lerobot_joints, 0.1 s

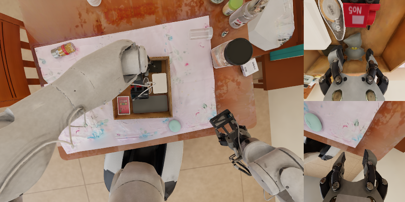R joints 4 -14 -20 -123 -14 6 63, 316 -270 114, 12 12 -98, 71 -71 0, 54. L joints -8 -86 51 -55 104 -36 36, 479 117 34, -4 -1 -100, -26 97 0, 67. Camera 444 44 706, -13 -2 -99, 18 -98 0
{"right_j1.pos": 4.3, "right_j2.pos": -14.4, "right_j3.pos": -20.0, "right_j4.pos": -123.0, "right_j5.pos": -14.3, "right_j6.pos": 6.1, "right_j7.pos": 62.7, "right_grip.pos": 45, "left_j1.pos": -7.9, "left_j2.pos": -85.9, "left_j3.pos": 50.9, "left_j4.pos": -55.3, "left_j5.pos": 103.9, "left_j6.pos": -35.7, "left_j7.pos": 36.3, "left_grip.pos": 56}

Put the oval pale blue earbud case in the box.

{"right_j1.pos": 4.3, "right_j2.pos": -14.4, "right_j3.pos": -20.0, "right_j4.pos": -123.0, "right_j5.pos": -14.3, "right_j6.pos": 6.1, "right_j7.pos": 62.7, "right_grip.pos": 44, "left_j1.pos": -8.7, "left_j2.pos": -85.6, "left_j3.pos": 50.8, "left_j4.pos": -56.1, "left_j5.pos": 103.7, "left_j6.pos": -36.0, "left_j7.pos": 36.3, "left_grip.pos": 55}
